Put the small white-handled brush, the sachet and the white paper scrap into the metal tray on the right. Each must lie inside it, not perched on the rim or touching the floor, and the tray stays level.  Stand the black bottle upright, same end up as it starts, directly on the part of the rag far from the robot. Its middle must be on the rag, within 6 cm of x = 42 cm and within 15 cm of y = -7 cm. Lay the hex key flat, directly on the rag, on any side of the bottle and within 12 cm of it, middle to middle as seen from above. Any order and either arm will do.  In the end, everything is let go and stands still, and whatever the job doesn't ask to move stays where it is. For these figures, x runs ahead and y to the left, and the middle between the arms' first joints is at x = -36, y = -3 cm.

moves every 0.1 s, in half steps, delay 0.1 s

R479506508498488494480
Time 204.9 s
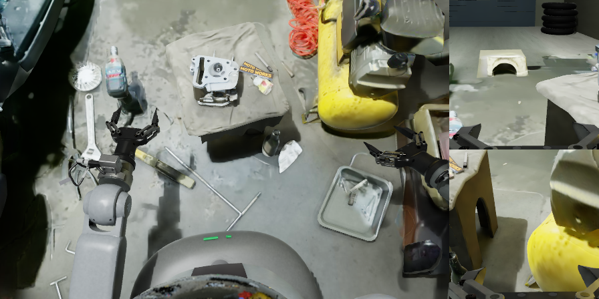C571 R607714339462558572589500547097e616681197 L444714360509528596600498491097e429706198

R459512517497476490480
R446514524497468486486
R442518525497466482500e562448559
R440516527497464482500e561444565
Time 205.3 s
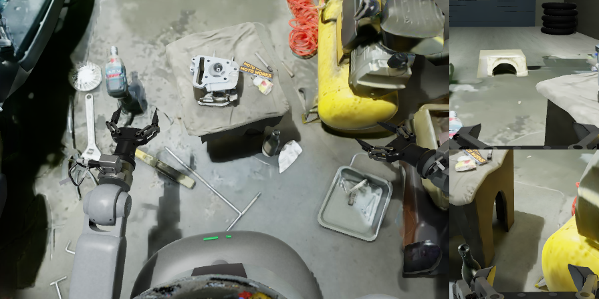C571 R598716342455561565579494561077e623677204 L444714360509528596600498491097e429706198

R442516525498464480500
R446512526502466480500
R444508524504466480500
R446502522506468476500
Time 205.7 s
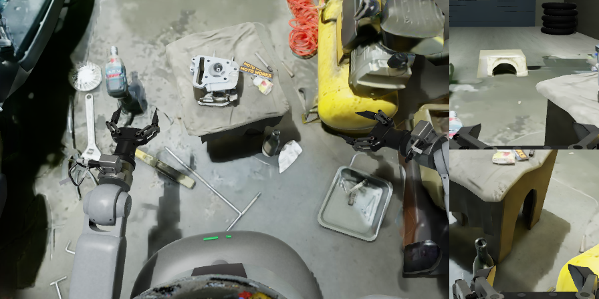C571 R586718348449567554561484578077e632668217 L444714360509528596600498491097e429706198

R444496520508468475500
R437494513510470475500
R433494509510472473500
R429494506508470473500e506484557
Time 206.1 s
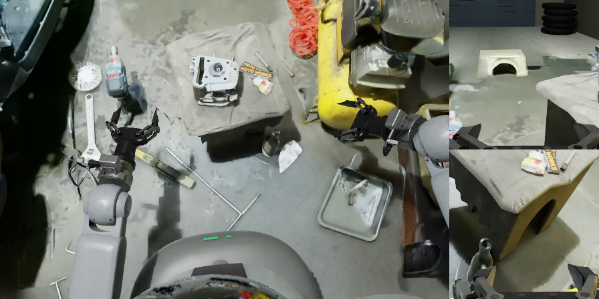C571 R575717352451573548539469587077e635663229 L444714360509528596600498491097e429706198

R431494509508470475500
R437498511506470476500
R435498513504468480500
R438494521501466482500
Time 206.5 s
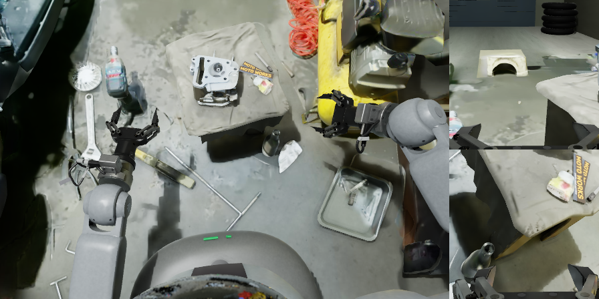C571 R563715355456579542514459590077e634663242 L444714360509528596600498491097e429706198

R444496526497466482500
R449496532495466482500
R453496534495466484500
R457496539493466485500
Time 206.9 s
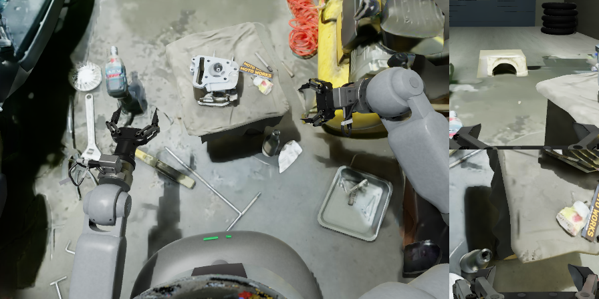C571 R554713361459586531485461591077e627666260 L444714360509528596600498491097e429706198

R461496539491466483500e456470603
R460494543491468483500e454454603
R469500540489468481500
R469502540488468479500
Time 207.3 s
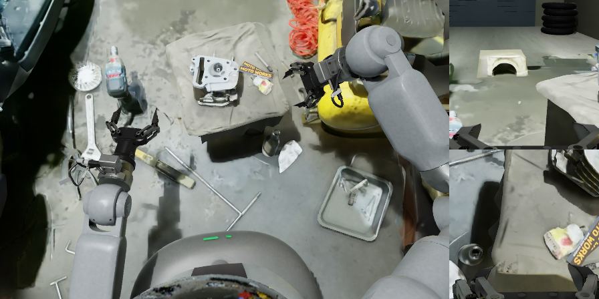C571 R547711369464592516459469586077e617660280 L444714360509528596600498491097e429706198

R466496545490468479500
R470494546490468479500
R481500541490470477500
R492506525493484483500
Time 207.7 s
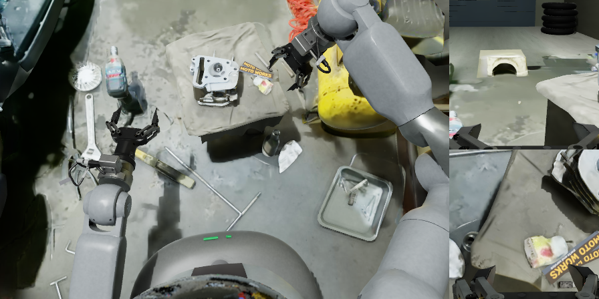C571 R540709377474597503436481575077e605646297 L444714360509528596600498491097e429706198

R492504521495486486500
R492502523495484486500e445442538
R486494529497484486500
R492500519497488488500
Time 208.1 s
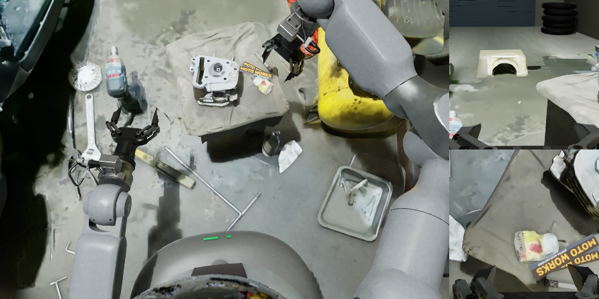C571 R538708383484599497427490567077e595635306 L444714360509528596600498491097e429706198

R493502513497490492500
R495496516499492492500
R495498514499492492500
R495498514499492492500
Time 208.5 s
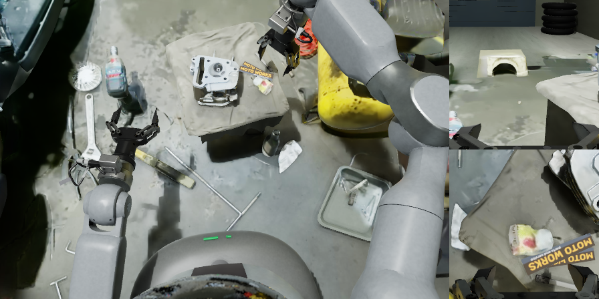C571 R536708386490599494422496562077e586629310 L444714360509528596600498491097e429706198

R495498514499492492500e459470513
R495496514499492492500e461470511
R501498508500496494500
hold
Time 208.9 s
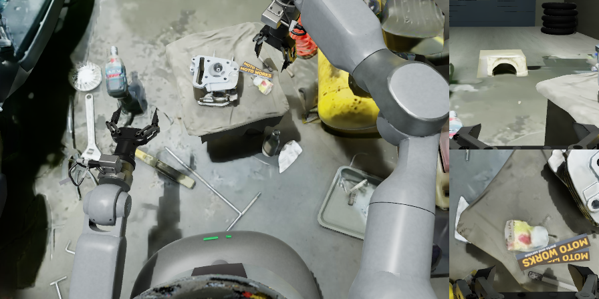C571 R535708388495600493418500557077e579625312 L444714360509528596600498491097e429706198

hold
hold
hold
R495520492
R489540483
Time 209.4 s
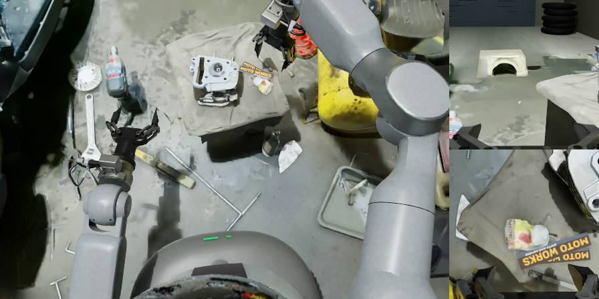C571 R535708388495600493418500558077e579624312 L444714360509528596600498491097e429706198

R490554473
R492556473498502500500e508498497
R492554475e504494498
R500554478
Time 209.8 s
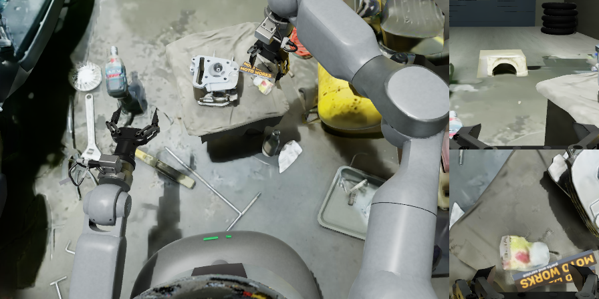C571 R532718384494600493419499559077e581626312 L444714360509528596600498491097e429706198

R497540484
R499530488
R500516496
R500512496e494486502
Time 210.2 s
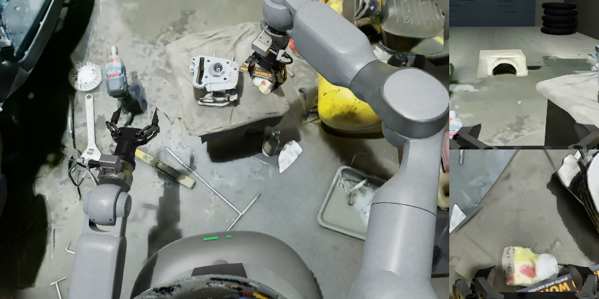C571 R531724382494600493419500559077e581627312 L444714360509528596600498491097e429706198

R500508498500500498495e494484502
R504506498500500496495
R500506496500500498490
R500506496500498500490
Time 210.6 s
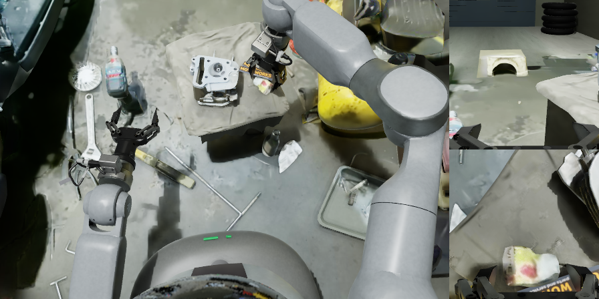C571 R531725382495600493419500559073e580625312 L444714360509528596600498491097e429706198

R498506496500498500490
R498506496498500500490
R498508496498500500490
R498508498500500500490
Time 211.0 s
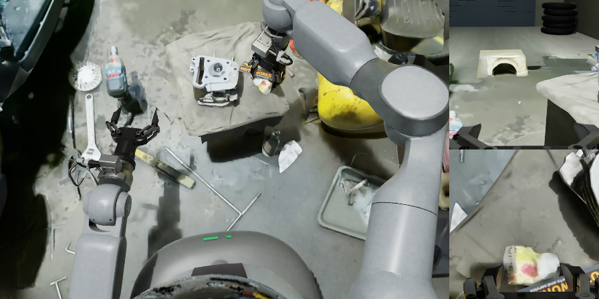C571 R532724382495600494419500559062e580625312 L444714360509528596600498491097e429706198

R496508496500500500490
R496508496498500500495
R498508496498498502495
R496494496500498502495
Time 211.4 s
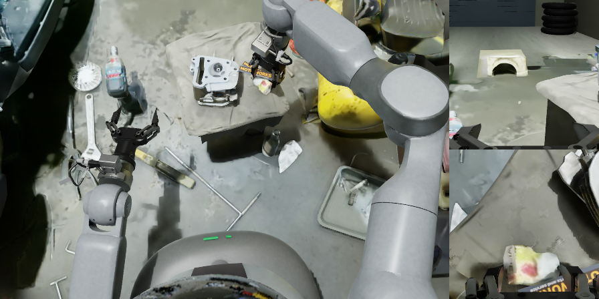C571 R532724382495600494419500559060e580624312 L444714360509528596600498491097e429706198

R498478496500500500505
R498440498
R498410502
R496438504
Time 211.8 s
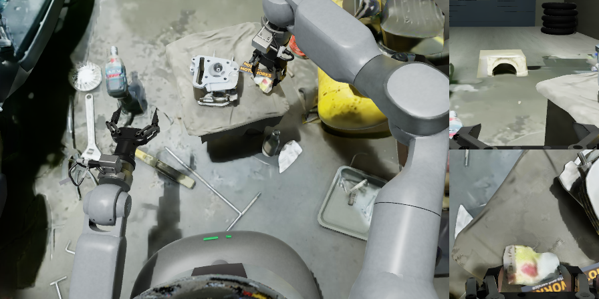C571 R532717381496600493419501559060e581621312 L444714360509528596600498491097e429706198

R498480502e496480500
R498504496e494490502
hold
hold
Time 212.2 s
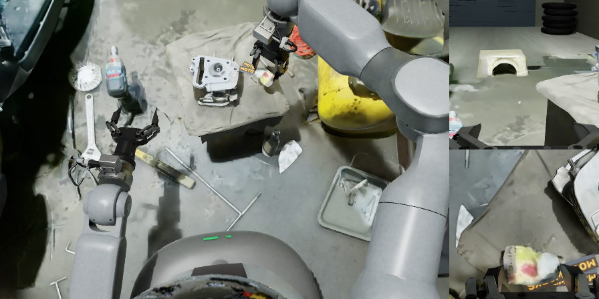C571 R532712381495600493419500559060e582617311 L444714360509528596600498491097e429706198

hold
hold
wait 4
R527500486500508500500
R552498472500514500500
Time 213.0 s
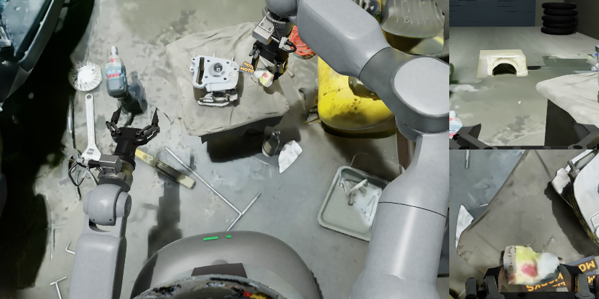C571 R532712381495600493420500559060e583617311 L444714360509528596600498491097e429706198

R571500465498518500500
R571502463498520500500
R569504461498520500500e561470467
R567504459498520500500e557468464
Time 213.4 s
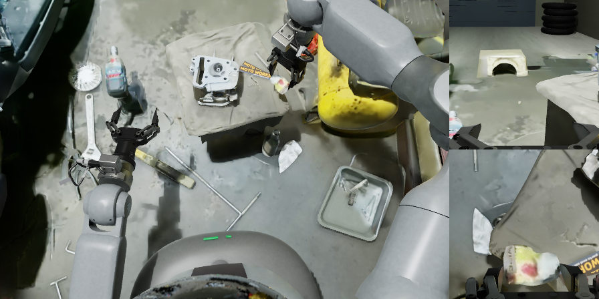C571 R543712374494600494428500569060e595614305 L444714360509528596600498491097e429706198

R573510460498520496500
R568516455498520498500
R564520457498520500500
R562522457498522500500
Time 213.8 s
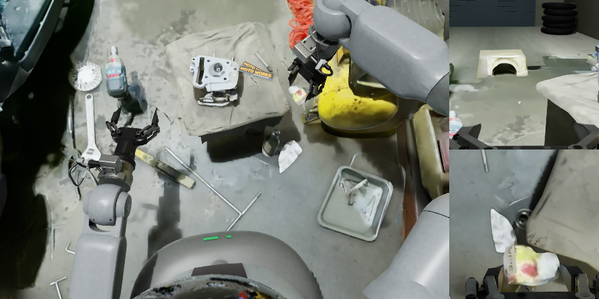C571 R556713367494600494438501579060e606611298 L444714360509528596600498491097e429706198

R560530455496522500500
R556534454496522502500
R550542456496522502500e539504465
R546548453496522502500e535506469
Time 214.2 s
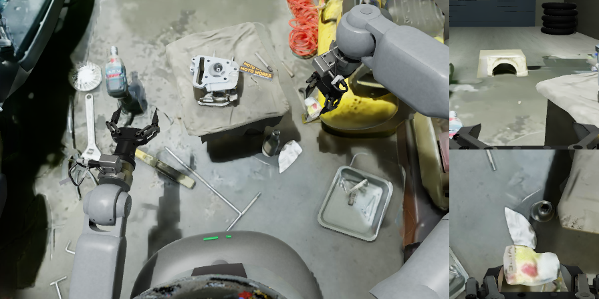C571 R566718360493600493450502586060e614612292 L444714360509528596600498491097e429706198

R544550455496520502500
R542552455496520502500
R538558455496520502500
R534560455496520504500
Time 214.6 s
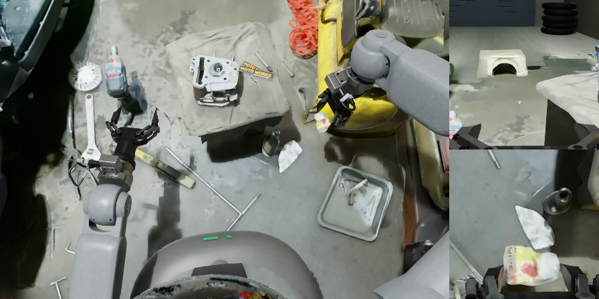C571 R575729351490599493464503593060e621614285 L444714360509528596600498491097e429706198

R534560457496518504500
R533560458498516502500
R531560458498516502500
R531562458498516502500e525536468
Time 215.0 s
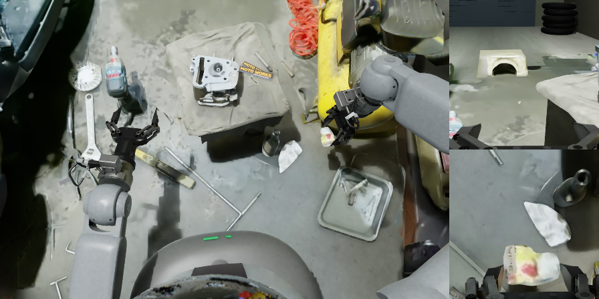C571 R581740344487599493476503597060e626619280 L444714360509528596600498491097e429706198

R533562458498514502500e525538468
R531558462500514502500
R531556466502514502500
R531560462500512502500
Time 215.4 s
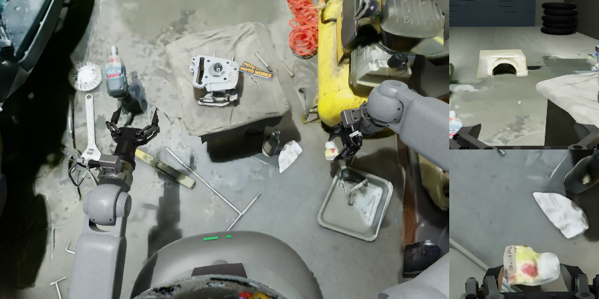C571 R587752338485599495485503599060e630625275 L444714360509528596600498491097e429706198

R533562458498512500500
R535560461500512498500
R537558461500514498500
R540558457500514498500e514528473
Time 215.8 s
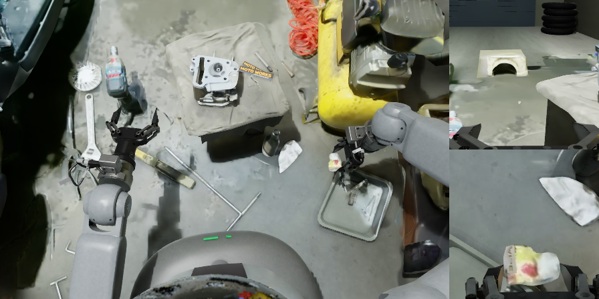C571 R593764331484599497494502600060e632629271 L444714360509528596600498491097e429706198

R542558457500512498500e512528473
R539554461500512498500
R537554467500512496500
R535558465500512496500
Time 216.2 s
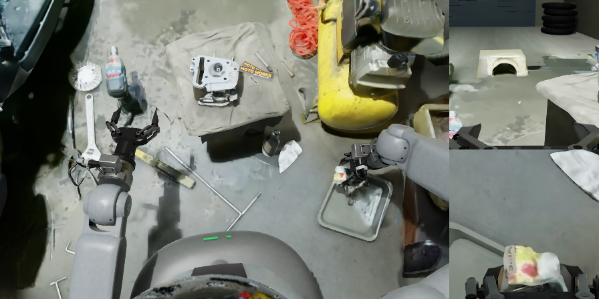C571 R600775324485599500502501600060e634634267 L444714360509528596600498491097e429706198

R535562463498512496500
R533564464498512494500
R524566474498512494500
R520570475498510494500e488546505
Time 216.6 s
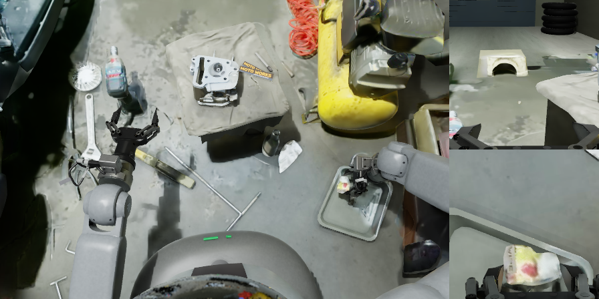C571 R606787318488599501511500599060e633639267 L444714360509528596600498491097e429706198

R513544487498506496500e494532500
R506536496500506498500
R504540506502506498500
R505546490498504498500
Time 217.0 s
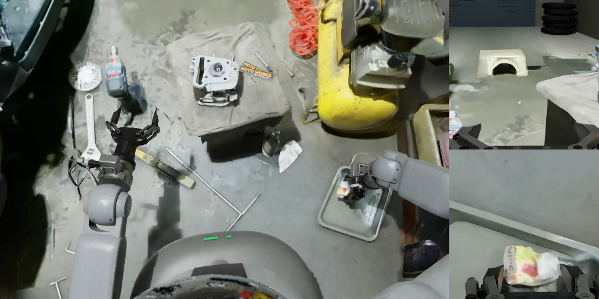C571 R608797316490600502516500599060e631645269 L444714360509528596600498491097e429706198

R502528496
R500522500
R500522500
R500524496
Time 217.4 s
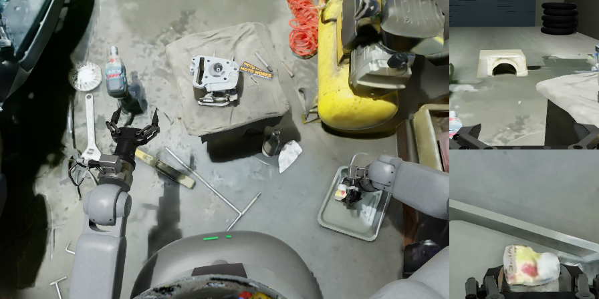C571 R609803315491600501517500598060e629649271 L444714360509528596600498491097e429706198

R500520498
R500518498500502498500
R500516500
R498516498
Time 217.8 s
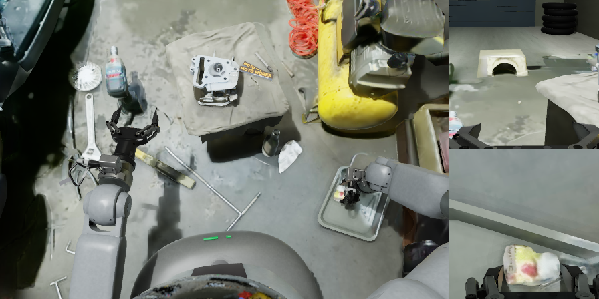C571 R609806315491600502518500598060e627652272 L444714360509528596600498491097e429706198

R500516498
R500510498
R500504498
hold
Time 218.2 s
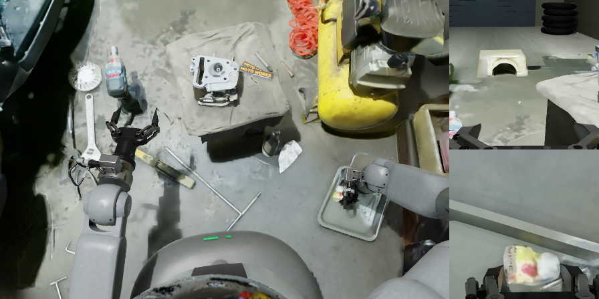C571 R609809315492600502518500598060e626654273 L444714360509528596600498491097e429706198

hold
R498502498500500500514
R498502498500500500512
R500500498500500500509
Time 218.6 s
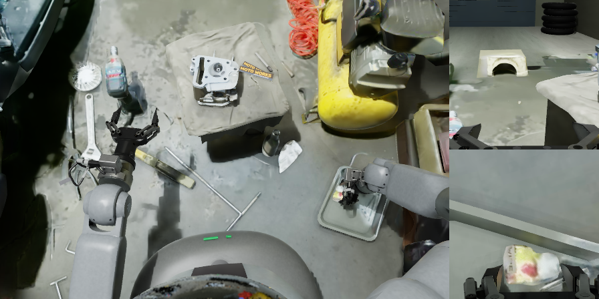C571 R609809315492600502518500598066e626654273 L444714360509528596600498491097e429706198

hold
hold
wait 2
R502466498
R502430498
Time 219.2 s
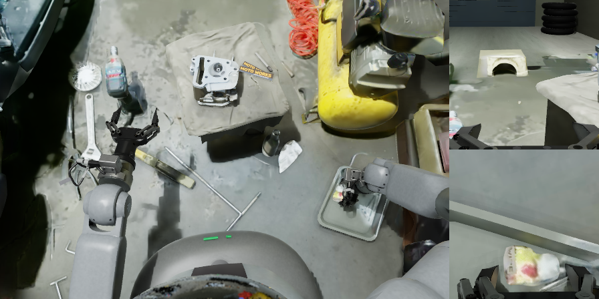C571 R609808315492600502518500598071e627652272 L444714360509528596600498491097e429706198

R500422504503506508517
R492434499505510516517
R479444506508516523512
R462448521514520529500
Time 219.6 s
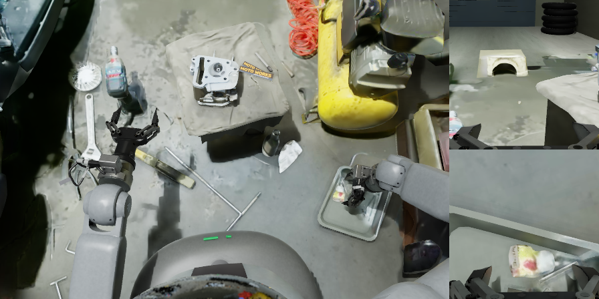C571 R608796315487599503521500598085e633645266 L444714360509528596600498491097e429706198

R452456524514520529500e522492456
R452462520512520527500
R444464528512520529500
R444466528512520529500
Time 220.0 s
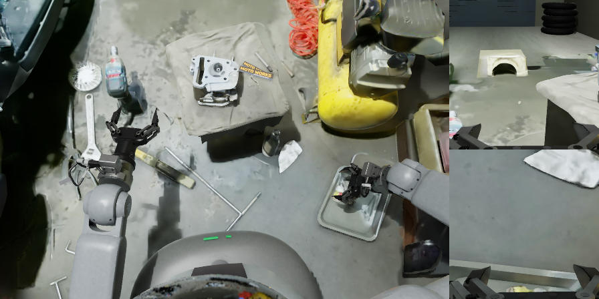C571 R597786320466592517537497593088e637642257 L444714360509528596600498491097e429706198

R444472524512520529500
R444474522512520529500
R444476522512520529500
R442476524512522529500
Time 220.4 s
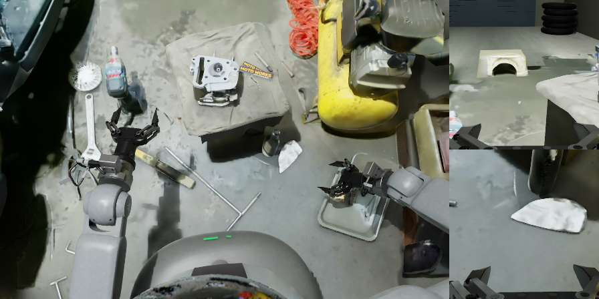C571 R586780325452583530550498587088e638642255 L444714360509528596600498491097e429706198

R440478523514522527500
R434476523516520525500
R436480521518520524500e495532490
R440482521518520522500e493538491
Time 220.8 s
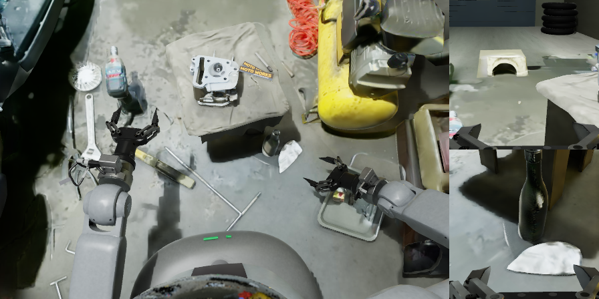C571 R574775332443566549565499576088e637646254 L444714360509528596600498491097e429706198

R461490515511514515500
R466494519511512513500
R472500522515516513500
R471506512511512513500
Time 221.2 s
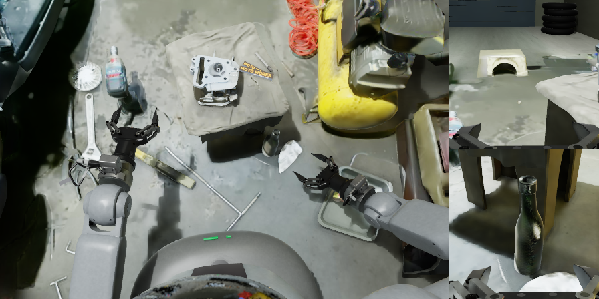C571 R566772336443554562574499567088e636652253 L444714360509528596600498491097e429706198

R477510510505506508500
R487510517
R489510515
R491508511502502500500e494520494
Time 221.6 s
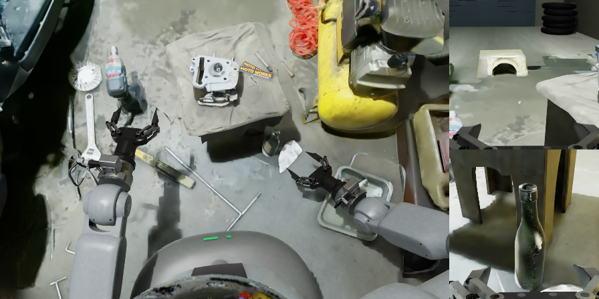C571 R562774338444548567577501564088e633657255 L444714360509528596600498491097e429706198

R491508511e495520492
R491508513
R491504515502502502500
R494506506
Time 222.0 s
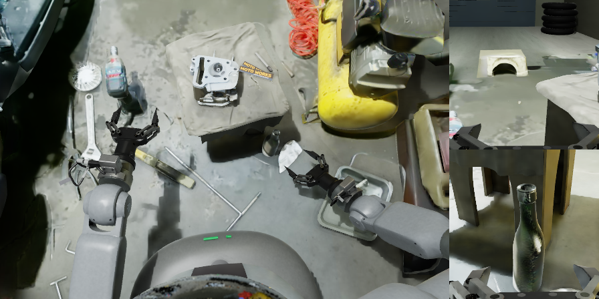C571 R561775341444548568577500563088e632660255 L444714360509528596600498491097e429706198

R496504502
hold
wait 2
R484512519
R469522538
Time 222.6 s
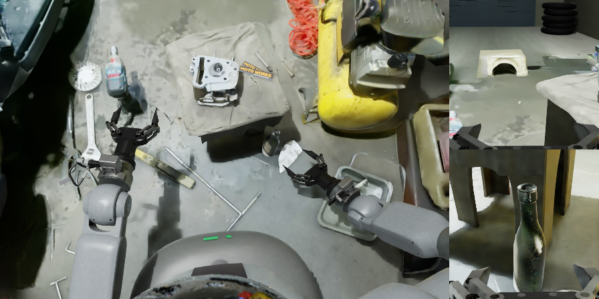C571 R560776341444547568578500563088e631662256 L444714360509528596600498491097e429706198

R456526547
R456524549
R458528549
R458528549e461546515
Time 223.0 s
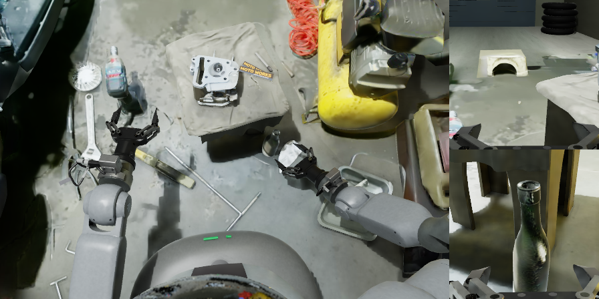C571 R553782350444547568578501563088e625669260 L444714360509528596600498491097e429706198

R458528549e459548513
R460530547
R471522536
R482512521
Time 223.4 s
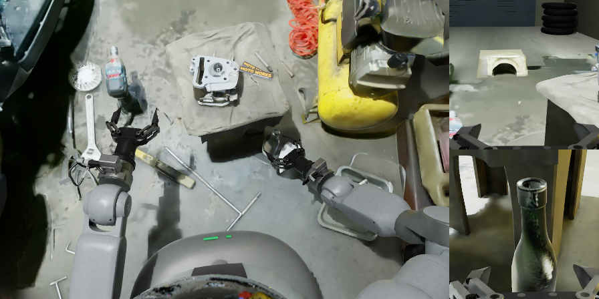C571 R545787358444547568578501563088e618677264 L444714360509528596600498491097e429706198

R493506513500500500460
R495504510500500500460
R498500506500500500460
R498498504500500500460
